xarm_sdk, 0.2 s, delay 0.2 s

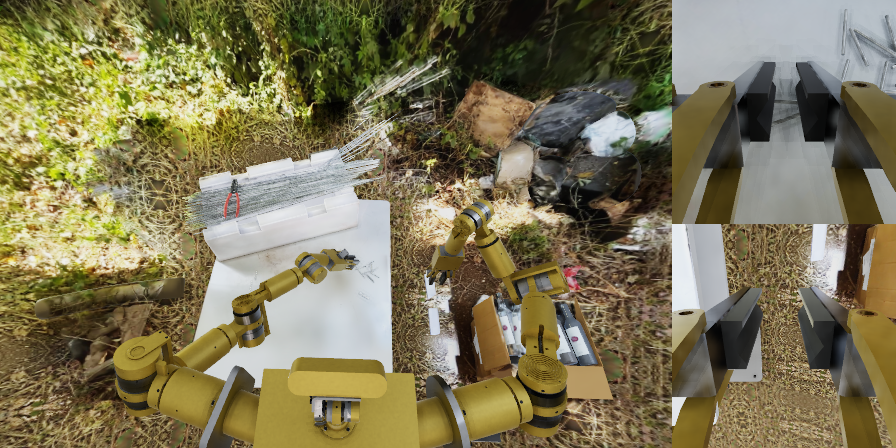R 447 -341 199, 0 0 -100, 1 -100 0, 25. L 617 -47 18, 41 -49 -77, -77 -64 0, 14. Camera -131 -9 1462, 54 3 -84, 3 -100 -1
right.set_servo_cartesian([446.9, -340.7, 198.8, 179.8, 0.2, 0.4])
right.set_gripper_position(232)
left.set_servo_cartesian([617.3, -47.3, 18.3, -179.7, -40.0, -50.6])
left.set_gripper_position(131)

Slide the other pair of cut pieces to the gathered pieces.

right.set_servo_cartesian([446.8, -340.5, 198.9, 179.8, 0.2, 0.3])
right.set_gripper_position(242)
left.set_servo_cartesian([611.9, -45.0, 16.5, -179.9, -40.0, -50.3])
